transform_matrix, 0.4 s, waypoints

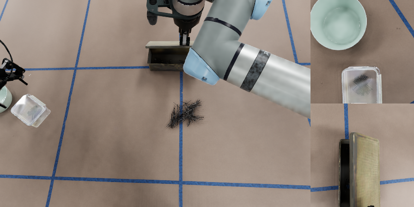R 619 -19 137, 21 4 -98, 98 -7 21, 0. L 436 501 124, 0 0 -100, 84 -54 0, 87. Camera 160 -4 706, 38 11 -92, 3 -99 -10
right matrix: 0.064 0.975 0.211 0.619 0.996 -0.074 0.040 -0.019 0.055 0.208 -0.977 0.137; gripper: 0.000
left matrix: 0.539 0.842 0.003 0.436 0.842 -0.539 0.002 0.501 0.003 0.001 -1.000 0.124; gripper: 0.087

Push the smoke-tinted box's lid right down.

right matrix: 0.119 0.993 0.002 0.599 0.993 -0.119 -0.002 0.010 -0.001 0.003 -1.000 0.092
left matrix: 0.538 0.843 0.004 0.436 0.843 -0.538 0.001 0.501 0.003 0.002 -1.000 0.124; gripper: 0.088
